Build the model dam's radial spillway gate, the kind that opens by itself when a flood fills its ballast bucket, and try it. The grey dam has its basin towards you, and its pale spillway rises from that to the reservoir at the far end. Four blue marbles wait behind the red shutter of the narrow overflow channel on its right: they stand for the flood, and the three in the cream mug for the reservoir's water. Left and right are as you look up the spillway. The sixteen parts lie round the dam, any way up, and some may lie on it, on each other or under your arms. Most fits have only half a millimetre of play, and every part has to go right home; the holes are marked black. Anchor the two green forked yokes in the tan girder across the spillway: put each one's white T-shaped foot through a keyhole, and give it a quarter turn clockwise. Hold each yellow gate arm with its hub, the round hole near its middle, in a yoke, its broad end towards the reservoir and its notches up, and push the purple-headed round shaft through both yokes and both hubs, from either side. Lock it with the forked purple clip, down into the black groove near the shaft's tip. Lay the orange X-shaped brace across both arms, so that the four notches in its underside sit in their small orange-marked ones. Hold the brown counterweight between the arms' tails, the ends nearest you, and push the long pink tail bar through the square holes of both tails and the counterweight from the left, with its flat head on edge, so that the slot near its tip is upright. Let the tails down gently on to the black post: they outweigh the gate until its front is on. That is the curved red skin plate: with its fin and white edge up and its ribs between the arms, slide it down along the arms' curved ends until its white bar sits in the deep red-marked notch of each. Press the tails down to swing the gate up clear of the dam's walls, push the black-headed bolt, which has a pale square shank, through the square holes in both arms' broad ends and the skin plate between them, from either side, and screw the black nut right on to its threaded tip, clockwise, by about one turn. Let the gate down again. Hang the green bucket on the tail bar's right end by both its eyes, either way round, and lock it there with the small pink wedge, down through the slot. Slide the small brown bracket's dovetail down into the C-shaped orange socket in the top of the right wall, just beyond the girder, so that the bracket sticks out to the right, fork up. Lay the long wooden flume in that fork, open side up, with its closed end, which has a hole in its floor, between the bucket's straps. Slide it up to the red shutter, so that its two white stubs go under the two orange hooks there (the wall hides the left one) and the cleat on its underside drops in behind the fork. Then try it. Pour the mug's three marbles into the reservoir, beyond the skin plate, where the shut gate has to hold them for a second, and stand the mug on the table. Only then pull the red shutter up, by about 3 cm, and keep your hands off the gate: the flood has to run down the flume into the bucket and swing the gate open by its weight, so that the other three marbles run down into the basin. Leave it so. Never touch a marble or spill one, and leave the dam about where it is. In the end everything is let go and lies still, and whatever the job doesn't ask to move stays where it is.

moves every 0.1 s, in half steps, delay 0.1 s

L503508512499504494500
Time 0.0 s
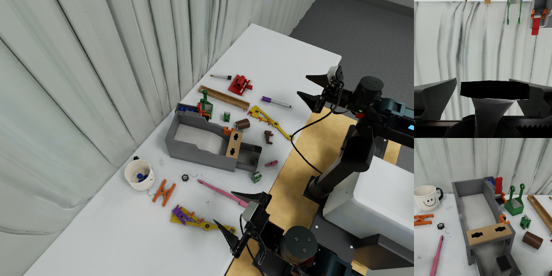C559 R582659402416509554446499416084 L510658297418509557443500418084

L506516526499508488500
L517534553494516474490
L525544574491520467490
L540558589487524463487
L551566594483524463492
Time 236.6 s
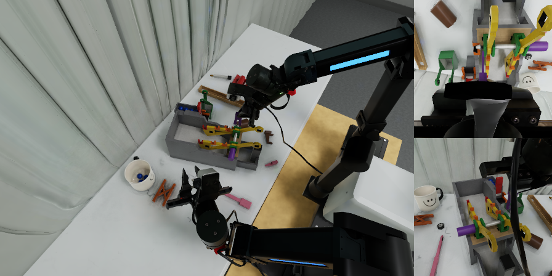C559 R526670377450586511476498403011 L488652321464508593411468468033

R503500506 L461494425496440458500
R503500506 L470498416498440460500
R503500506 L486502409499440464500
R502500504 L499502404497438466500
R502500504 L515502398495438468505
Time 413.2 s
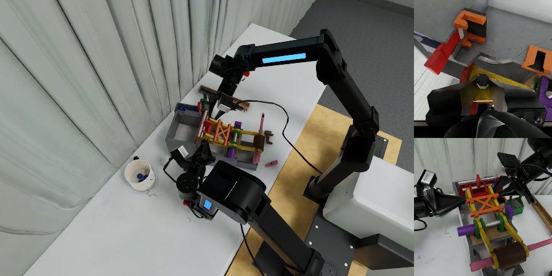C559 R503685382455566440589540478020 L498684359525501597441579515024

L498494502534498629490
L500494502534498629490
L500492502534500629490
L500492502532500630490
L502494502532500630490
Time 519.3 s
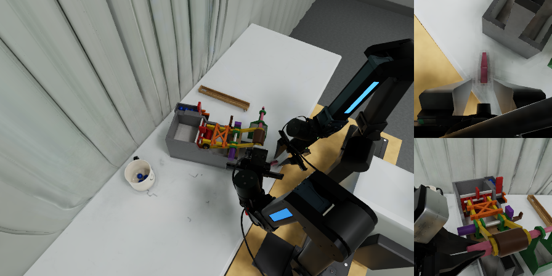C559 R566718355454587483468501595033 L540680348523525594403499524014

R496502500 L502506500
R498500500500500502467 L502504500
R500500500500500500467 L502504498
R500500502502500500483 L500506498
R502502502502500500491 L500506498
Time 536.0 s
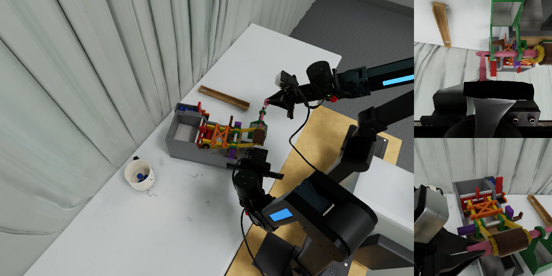C559 R553669391419555522475501403010 L540680348523525594403499524014

R488474495499496510491 L502504500
R486474495499496510491 L502506498
R486474495501496510491 L500506498
R486474495501496512491 L500504498
R486472495499496512491 L502506500
R486472495499496512491 L502506500
R488474495499496510491 L502504498
R488474497499496510491 L502506498
R486470497499496510491 L502506498
R486466495499496512491 L502504500
R481462494499494516491 L502506500
R479462494500494520491 L500506498
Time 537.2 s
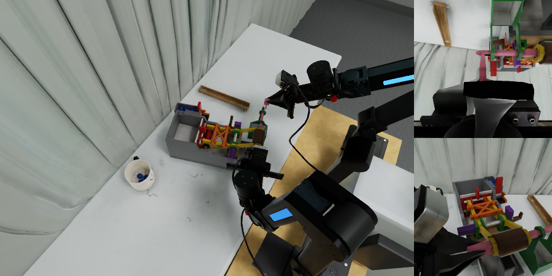C559 R553669392419555522474501403010 L540680348523525594403499524014

R477464492500492522491 L500504498
R479468492498492520491 L502504498
R483470493497494516491 L502506500
R486472495499496514491 L502506500
R488474495499496512491 L502504498
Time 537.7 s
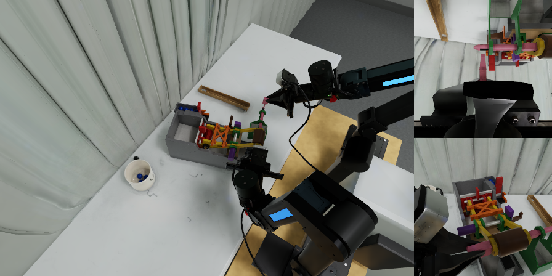C559 R551667391416550520476499403010 L540680348523525594403499524014

R488474495499496512491 L500504498
R488474495499496512491 L502506498
R488474495499496510491 L502506500
R488474495499496510491 L502504500
R488474495499496510491 L500504498
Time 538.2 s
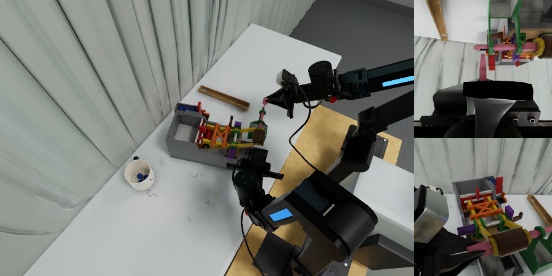C559 R551667391416550521476499403010 L540680348523525594403499524014

R488472495499496510491 L502506498
R488472495499496510491 L502506500
R486472495499496512491 L502506500
R486472495499496512491 L500504498
R486472495499496512491 L500504498
R488472495499496512491 L502506500
R488472495499496512491 L502506500
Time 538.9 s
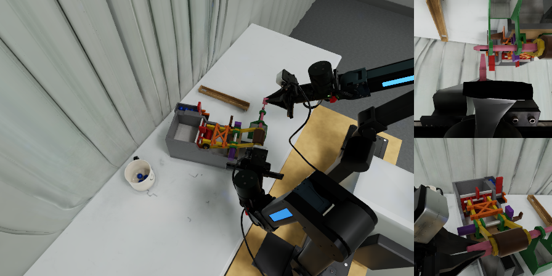C559 R551667391416550521476499403010 L540680348523525594403499524014

R488472495499496512491 L502504498
R488472495499496510491 L502506498
R488472495499496510491 L502506500
R489478495499496508491 L502504500
R489480495499496508491 L500504498
R489480495499496508491 L500506498
R490480497501496508491 L502506498
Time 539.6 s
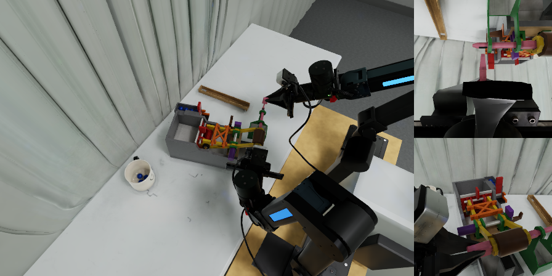C559 R551666391415549520476498403010 L540680348523525594403499524014

R490480497501496508491 L502504500
R492480497501496508491 L502504500
R492482497501496508491 L502506498
R492488497499496506491 L502506498
R494494497 L502504500
R496498496498496502491 L502506500
R494492497 L500506498
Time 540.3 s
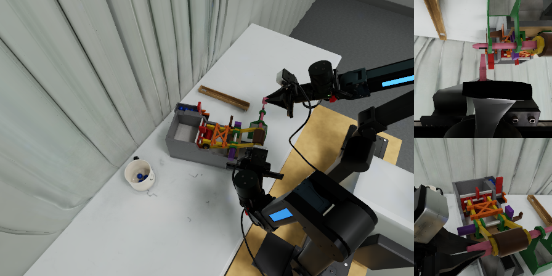C559 R551667391415549520476498403010 L540680349523525594403499524014

R494488497 L502504498
R491484495501496506491 L502504498
R491484495501496506491 L502506498
R492484497501496506491 L502506498
R492484497501496506491 L502506500
R491484495501496506491 L502506500
R491484495501496506491 L500504498
R492484497501496506491 L500504498
R492484497501496506491 L502506500
R491484495501496506491 L502506500
R491484495501496506491 L502504498
R492484497501496506491 L502504498
R492484497501496506491 L500506498
R491484495501496506491 L502506498
R491484495501496506491 L502506500
R492484497501496506491 L502506500
R492484497501496506491 L502504498
R491484495501496506491 L500504498
R491484495501496506491 L502506498
R492484497501496506491 L502506500
R492484497501496506491 L502504500
R491484495501496506491 L502504498
R491484495501496506491 L500506498
R492484497501496506491 L502506498
R492486497501496506491 L502504500
R491488495501496506491 L502504500
R491492495501496506491 L502506498
R491496495501496506491 L502506498
R492498497501496506491 L502506498
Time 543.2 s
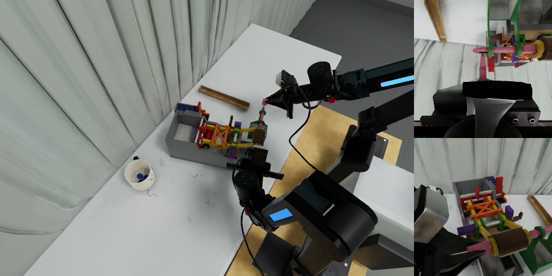C559 R551668391416550519476498403010 L540680349523525594403499524014

R490496497501496508491 L502504500
R489494495501496508491 L502504500
R489494495501496508491 L500506498
R490494497501496508491 L500506498
R489494495501496508491 L502504498
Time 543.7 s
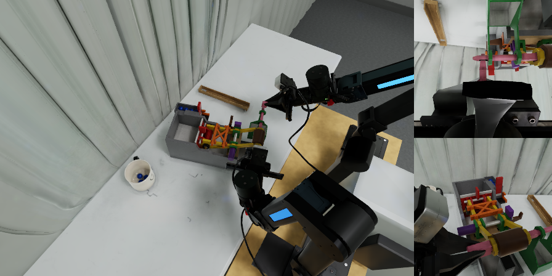C559 R551672391416550519476498403010 L540680349523525594403499524014

R489492495501496508491 L502504500
R490494497501496508491 L502506500
R490494497501496506491 L502506498
R489494495501496508491 L502506498
R490492497501496508491 L502506500
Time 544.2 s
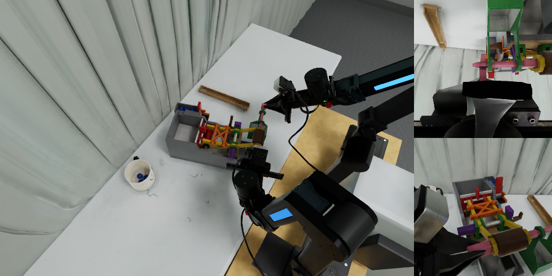C559 R551675391416550519477498403010 L540680349523525594403499524014

R490490497501498508491 L502504500
R490486497501498508491 L502504498
R490486497501498506491 L502506498
R490486497501496506491 L502504500
R490486497501496506491 L502504500
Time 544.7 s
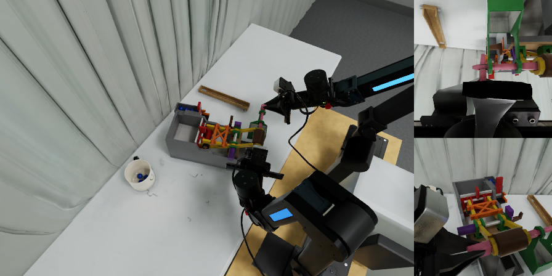C559 R551676391415550519477498403010 L540680349523525594403499524014

R500500500500500500491 L502506498
L502504498
L504504500
L504504500
L502504498
L500504498
L502504500
L504504502
L503504506
L502504504
R498496500 L500500500
R498496498
R498496498
R498496500
R498496500
